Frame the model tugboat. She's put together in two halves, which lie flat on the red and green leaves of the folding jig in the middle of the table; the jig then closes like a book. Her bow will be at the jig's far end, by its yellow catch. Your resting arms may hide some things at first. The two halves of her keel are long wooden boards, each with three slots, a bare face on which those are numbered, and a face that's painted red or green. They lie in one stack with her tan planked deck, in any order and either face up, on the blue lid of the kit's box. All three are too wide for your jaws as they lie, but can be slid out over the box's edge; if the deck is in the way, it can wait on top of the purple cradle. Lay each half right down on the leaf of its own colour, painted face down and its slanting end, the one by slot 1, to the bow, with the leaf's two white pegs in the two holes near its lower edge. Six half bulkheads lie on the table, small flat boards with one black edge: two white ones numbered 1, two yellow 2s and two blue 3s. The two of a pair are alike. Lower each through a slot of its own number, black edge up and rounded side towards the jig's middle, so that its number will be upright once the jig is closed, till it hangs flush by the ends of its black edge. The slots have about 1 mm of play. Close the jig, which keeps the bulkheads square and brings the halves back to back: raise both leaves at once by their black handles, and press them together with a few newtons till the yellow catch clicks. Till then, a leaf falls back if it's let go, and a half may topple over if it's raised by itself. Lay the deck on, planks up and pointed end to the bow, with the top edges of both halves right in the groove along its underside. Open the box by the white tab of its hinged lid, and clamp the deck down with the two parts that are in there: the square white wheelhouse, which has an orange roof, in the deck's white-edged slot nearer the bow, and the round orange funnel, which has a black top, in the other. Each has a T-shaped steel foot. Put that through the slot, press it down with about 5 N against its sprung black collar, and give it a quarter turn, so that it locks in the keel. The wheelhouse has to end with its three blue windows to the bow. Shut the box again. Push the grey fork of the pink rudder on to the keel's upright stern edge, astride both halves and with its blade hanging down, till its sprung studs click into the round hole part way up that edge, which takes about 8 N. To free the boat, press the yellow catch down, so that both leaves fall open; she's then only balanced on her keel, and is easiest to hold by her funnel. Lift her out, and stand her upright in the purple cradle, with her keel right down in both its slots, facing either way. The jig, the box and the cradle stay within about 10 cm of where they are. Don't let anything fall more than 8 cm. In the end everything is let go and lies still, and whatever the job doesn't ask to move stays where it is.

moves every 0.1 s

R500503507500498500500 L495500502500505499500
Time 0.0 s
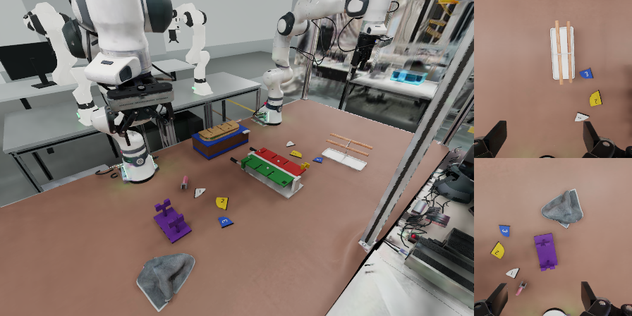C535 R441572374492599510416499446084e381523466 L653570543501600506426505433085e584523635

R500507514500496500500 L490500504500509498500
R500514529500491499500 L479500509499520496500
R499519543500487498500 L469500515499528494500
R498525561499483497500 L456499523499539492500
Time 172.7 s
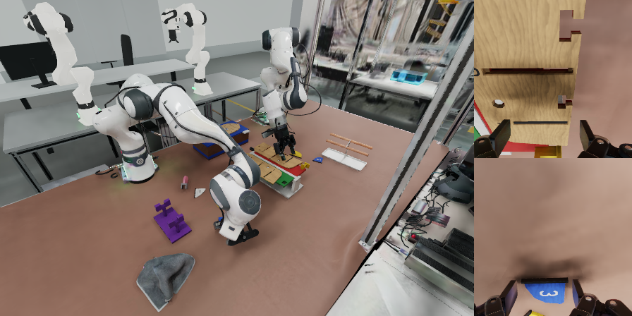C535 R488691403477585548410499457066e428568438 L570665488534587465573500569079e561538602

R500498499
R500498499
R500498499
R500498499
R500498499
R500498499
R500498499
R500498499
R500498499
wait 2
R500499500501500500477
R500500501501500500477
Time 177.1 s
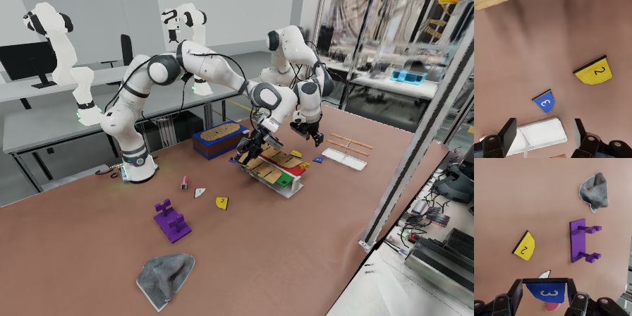C535 R503638445442574466440433456054e431548482 L607657512529592525447494585067e569539599

R505485548461478475490 L547555514508455487500
R505498549465475469490 L543551513507459487500
R504508550472474462490 L535545509506467488500
R503513550479472458490 L528541506505474489500
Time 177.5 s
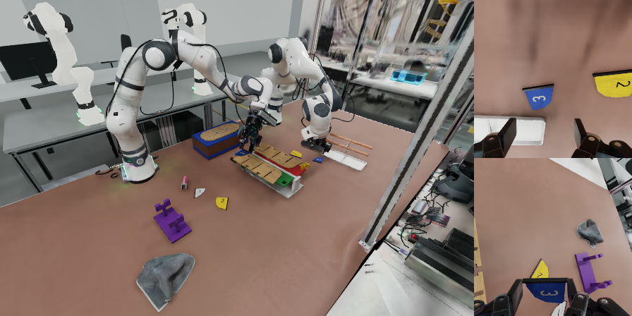C535 R509636461477566429429438465054e419538494 L618673517526587541419496559067e571551587

R502515551488472455490 L519537503504482492500
R501516551496471454490 L514536501503488494500
R499514548504472457490 L510530500502493496500
R497512545509474461490 L509525500501495497500
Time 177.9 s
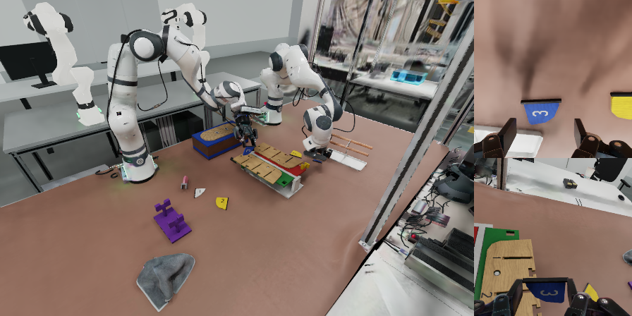C535 R515641476528558424420471448054e407531496 L620683518525585546414498551067e571559581

R494512538510478469490 L508516499500496497500
R493512533510481475490 L508509498500496497500
R492519524508486483490 L508505497499496498500
R492525518507490490490 L508503497499496498500
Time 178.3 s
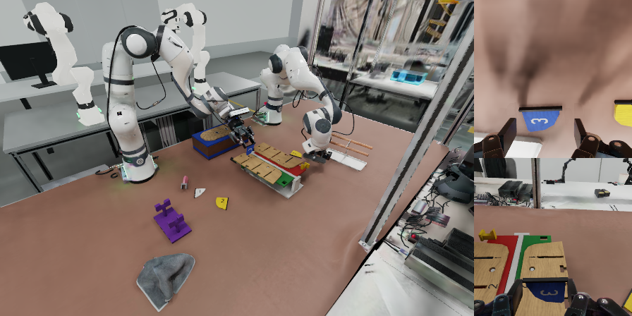C535 R516645484554553434425495434054e402528495 L620686518525585547414498550067e571561580

R491526512505494495490 L508503498499497498500
R493526510503496498490 L508503499500497498500
R495521508502497499490 L507504499500497498500
R496516508502497500490 L505503499
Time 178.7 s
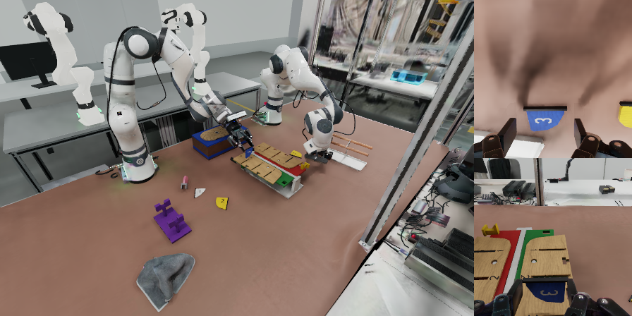C535 R515650485556552436426498433054e403529495 L622686518525585547412499548067e572562580

R497511508502497499490 L502502500
R498507508502496499490 L500501500
R499506508502496499490
R498507508502497499490 L500497501
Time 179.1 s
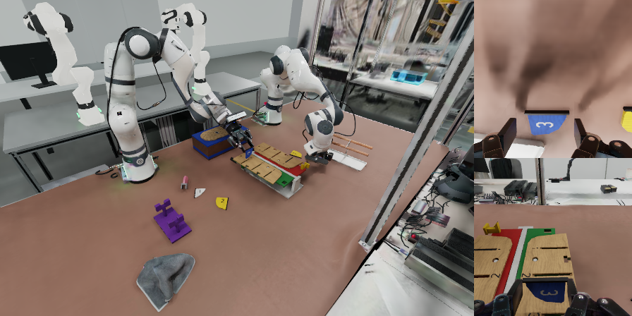C535 R515650486558552437427499432054e403529496 L622687517524585547412500547067e572563579

R497507506502498500490 L501497502
R496506503 L502497502
R497504501 L502497503
R498501499 L502497502
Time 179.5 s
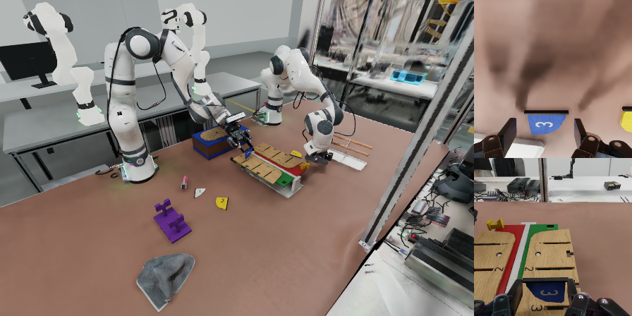C535 R514652487558553439428499431054e404529496 L621687517524585547412500547067e572563579

R499499498 L502497502
R500499498 L502497501
R500498498 L502498501
L501498501
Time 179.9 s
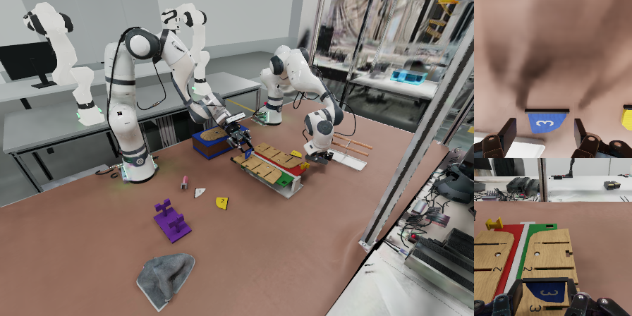C535 R514652487558553439428499431054e404529496 L622687518525585547412500547067e572563579

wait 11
R499501501
R498505501
R497508502
R497510502
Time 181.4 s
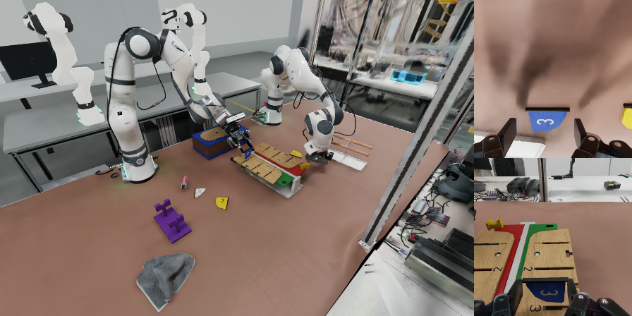C535 R514652487558553439428499431054e403529496 L622687518525584547412500547067e573563579

R498510502
R499509502
R500508501
R500507501
R500507501
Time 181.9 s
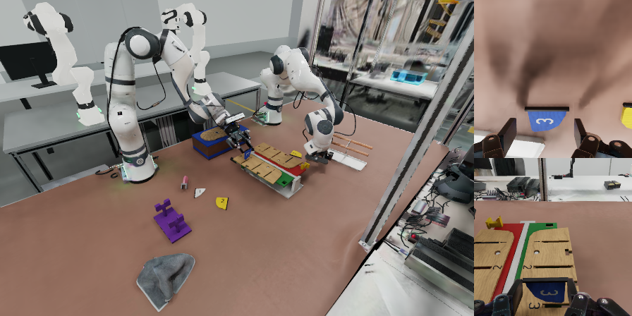C535 R513653487559553439428500431054e404529496 L622687518525584547412500547067e573562579

R500507501
R501506501
R501505501
R502503501
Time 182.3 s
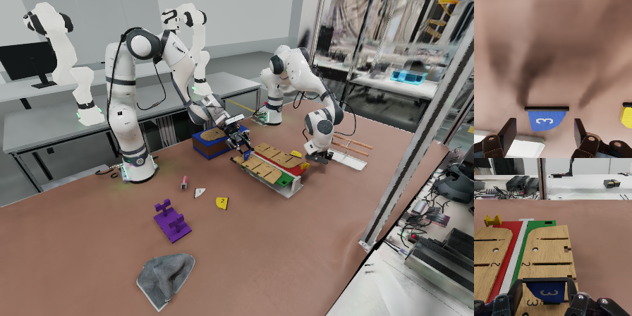C535 R513655487558553439428499431054e404529497 L622687518525584547412500547067e573562579

R503500502
R503498502
R504498502
R503498501
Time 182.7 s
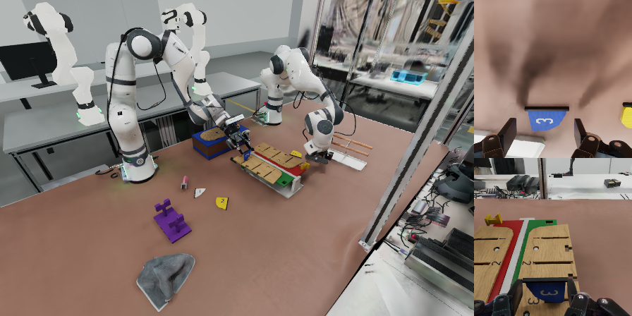C535 R513655488558553439428500431054e405530497 L622687518525584547412500547067e573562579

R503498500
R501499499
hold
hold
hold
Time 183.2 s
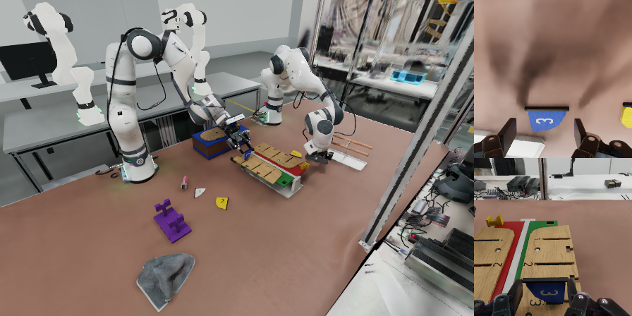C535 R513655488559553439428500431054e405530497 L622687518525584547412500547067e573562579

R500500498
R501500498
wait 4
R500502499
R500504499
R500506500
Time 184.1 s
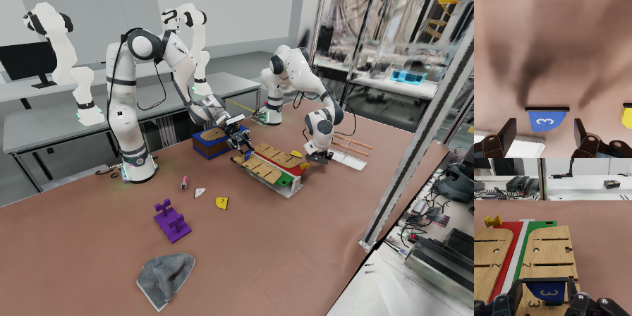C535 R514655487558553438428499431054e405530497 L622687518525585547412500547067e573562579

R500507500
R501505501
R501503501
R501503501
R501503500
R501503500
R501503500
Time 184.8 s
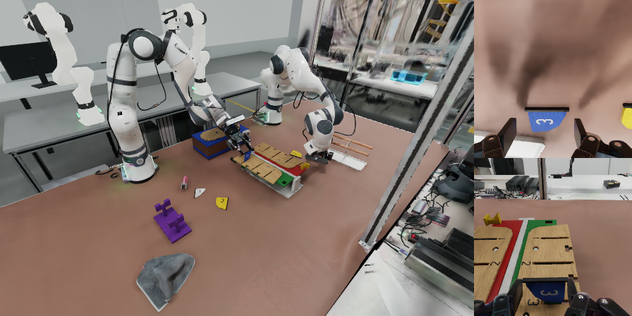C535 R514656487558553438428499431054e406530497 L622687518525585547412500547067e572562579

R501503501
R500503501
R500499501
R500494502
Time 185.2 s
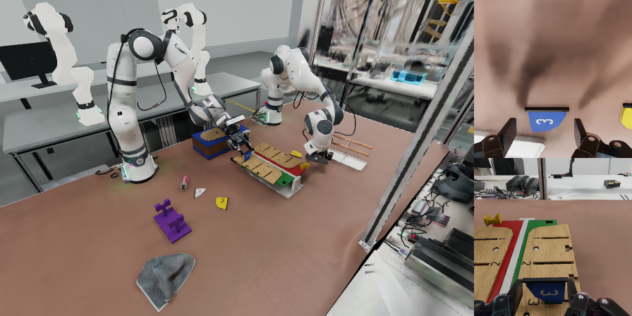C535 R514656487558553438428499431054e406530497 L622687518525585547412500547067e572562579

R500494501
R500494501
R499495501
R499495501
R498495501
R498496501
R498496500
R498496500
R498496500
R498496500
R497496500
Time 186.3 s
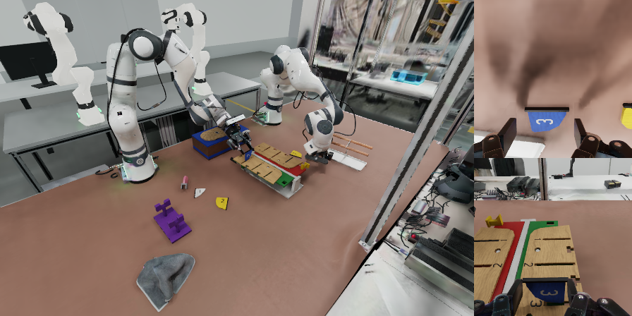C535 R514655487559553439428500431054e406530497 L622687518525585547412500547067e572562579

R497497500
R497499500
R496500499
R496502499
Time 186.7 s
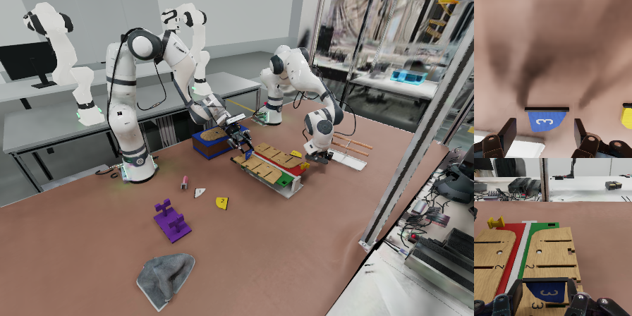C535 R515654488559553439428500430054e405530497 L622687518525585547412500547067e572562579

R495502499
R496502499
R496501499
R498500499
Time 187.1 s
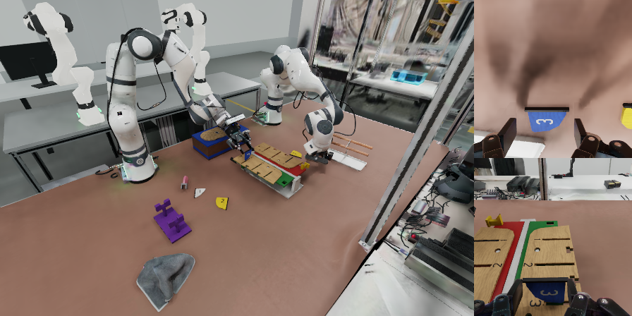C535 R514655487558553439428499431054e405530497 L622687518525585547412500547067e572562579

hold
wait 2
R500502500
R500504500
R500506500
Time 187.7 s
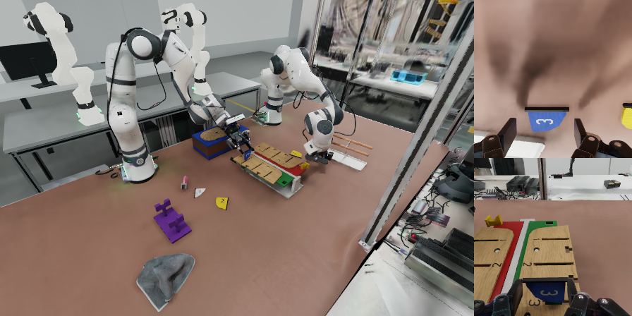C535 R513655487558553439428499431054e405530497 L622687518525585547412500547067e572562579

R501508500
R502507500
R502506500
R503506501
R503506501
R503506501
R503506501
R503506501
R503506501
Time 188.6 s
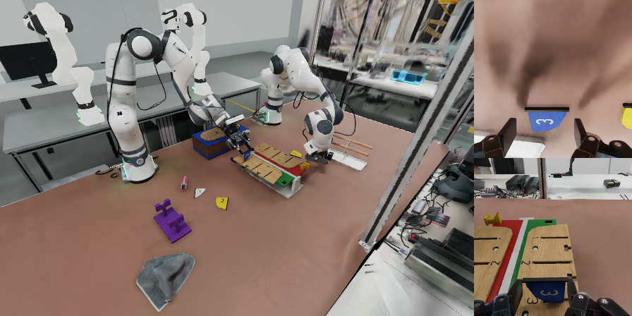C535 R513655487558554439428499431054e405530497 L622687518525585547412500547067e572562579

R503505501
R504503501
R504503501
R504503501
R504499501
R504495500
R504495500
R504495500
R504495500
R504495500
R504495501
R503496501
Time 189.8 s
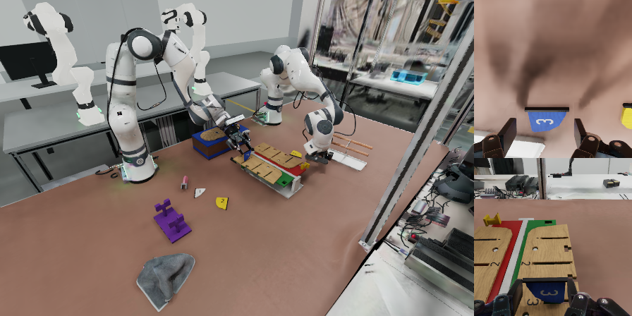C535 R513655487558553439428499431054e405530497 L622687518525585547412500547067e572562579

R502497501
R501498501
R500498500
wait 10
R499501500
R499502500
R499504500
R499506500
R499506500
R499506500
R499506500
R499506499
R499506499
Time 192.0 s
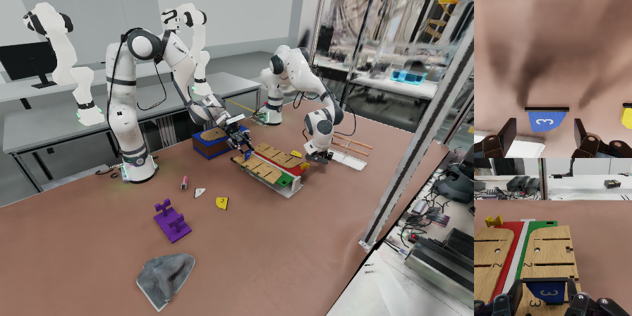C535 R514655487558553439428499431054e405530497 L622687518525585547412500547067e572562579

R499506499
R499506500
R500504500
R500502500
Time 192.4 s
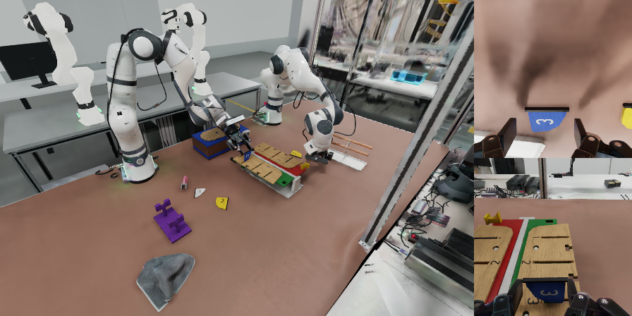C535 R513656487558553439428499431054e406530497 L622687518525585547412500547067e572562579

hold
hold
hold
hold
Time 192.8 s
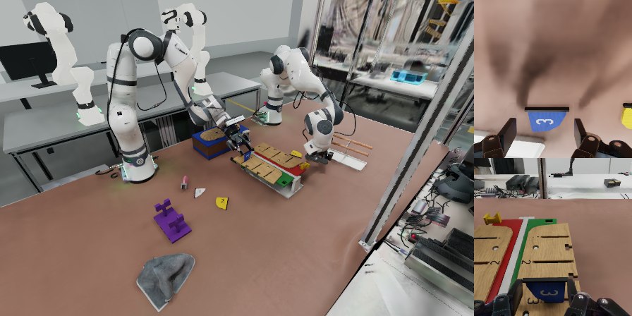C535 R513656487558553439428499431054e406530497 L622687518525585547412500547067e572562579

R499502499
R497506497
R495509495
R493513494
R492514493
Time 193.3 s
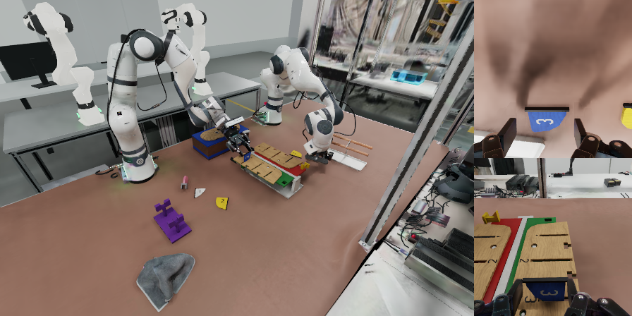C535 R513658486559553439428500431054e407531497 L622687518525585547412500547067e572562579

R491514493
R493514494
R494513495
R495511496
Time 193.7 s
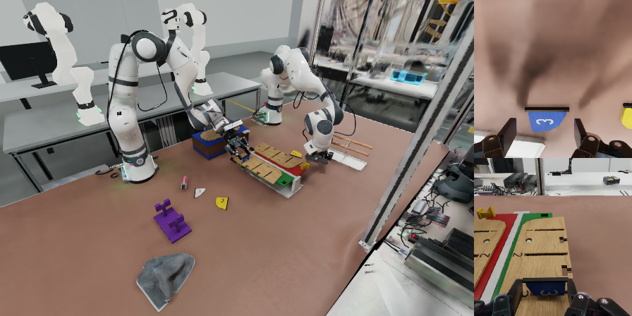C535 R511662485559553439428500431054e408532498 L622687518525585547412500547067e572562579

R496509496
R496506497
R497504498
R497502498500500500514
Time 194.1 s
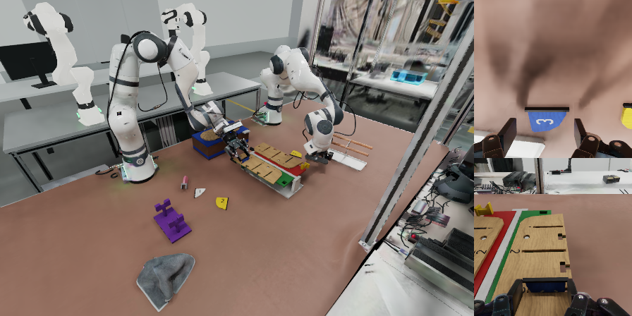C535 R511664484559553439428500431054e410533498 L622687518525585547412500547067e572562579

R498501498500500500512
R498501498500500500512
R497501498
R498501498
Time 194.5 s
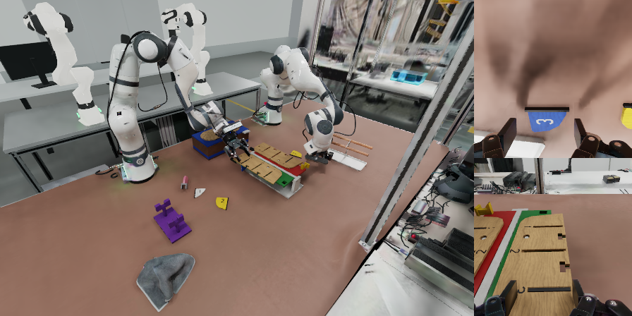C535 R510664484559553439428500431066e410533498 L622687518525585547412500547067e572562579

R498500499
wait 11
L500504501
L500508503
L500511503
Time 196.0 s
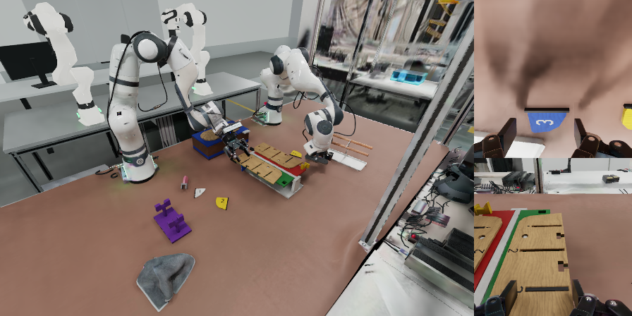C535 R510664484559553439428500431066e410533498 L622687518525584547412500547067e572563579

L500513503
L500510502
L500506502
L499502501
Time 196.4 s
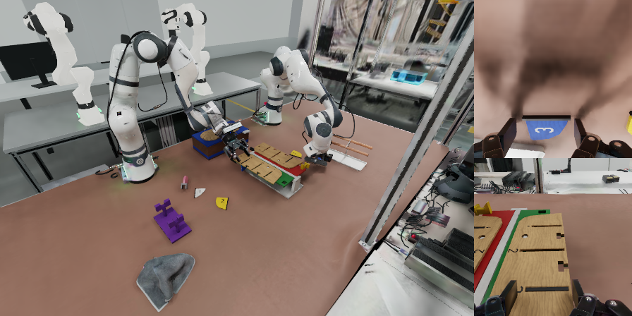C535 R510664484559553439428500431066e410533498 L622690519526584548412500548067e572564579

hold
hold
L499500500499499501477
L499500500499499501477
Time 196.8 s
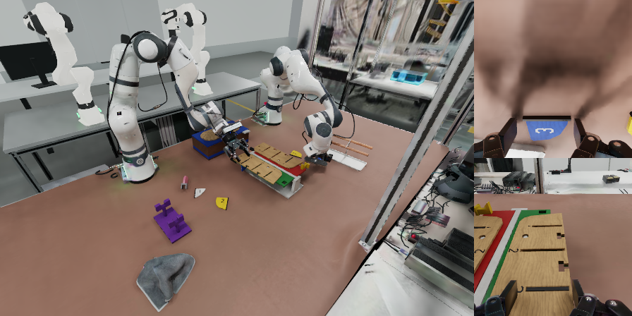C535 R510664484559553439428500431066e410533498 L622690518526584547412500548060e572564578

L499500501499499501478
L499500501500499501490
L499500502500499501490
L499500502500499501490
L498500502
L498500502
L498500502
L498500502
L498500501
L497500501
L497500501
L497500501
L497500501
L497500500
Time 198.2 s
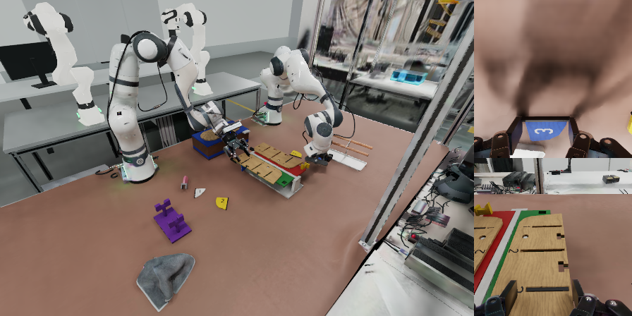C535 R510664484559553439428500431066e409532498 L623690519525584547412500547055e573564579

L497500500
L498500500
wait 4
R500492500 L500492499
R500484499 L500485499
R498472495501500504519 L496473499498499499490
R495463491501499509519 L493463500497498497490
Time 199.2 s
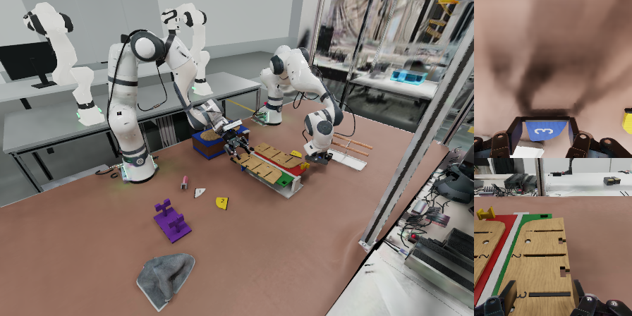C535 R511660484559553439428500430073e406531496 L622687518524585546411500546055e572561580

R489464481503499519517 L482454501491495493490
R484466472505499526505 L472447503487492488490
R481472464507498531500 L462440503481490484490
R481477460508497534500 L458434504477489480490
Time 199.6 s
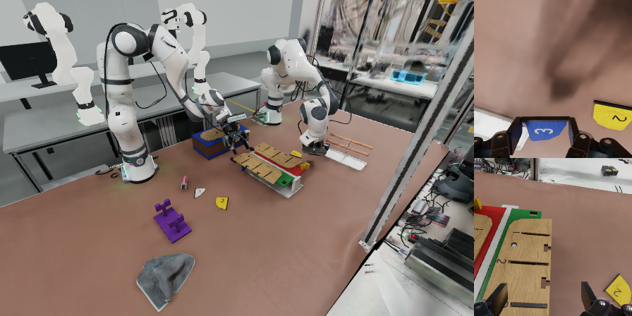C535 R507650477544569442431484429085e396525489 L612674516526589536407513535055e568550589

R481484461509495535500 L457431504474488479490
R481489463511494535500 L456430505473488480490
R483496464512493535500 L457431504471487482490
R491499473510494526500 L473451504479492487490
